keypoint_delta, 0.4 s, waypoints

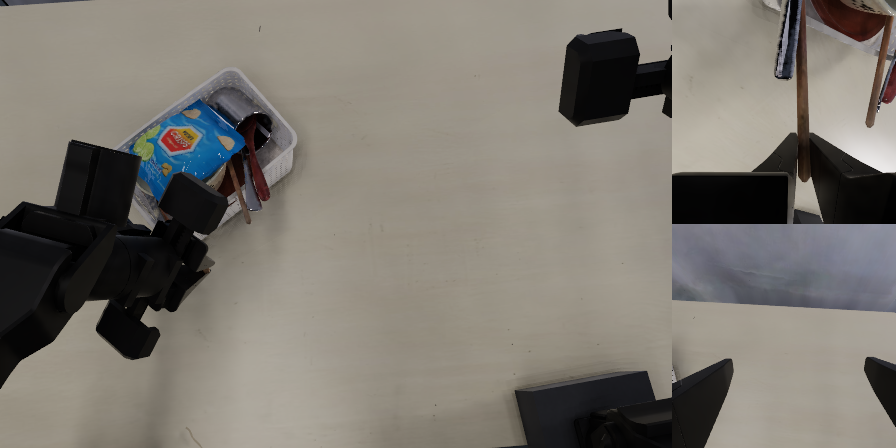R 250 417 274, -14 64 75, 98 1 17, 86. L -146 622 121, 38 91 19, 48 -36 80, 5. Camera 769, 0 96 26, 100 0 0

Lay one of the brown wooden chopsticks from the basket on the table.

L567391411497502496502498504
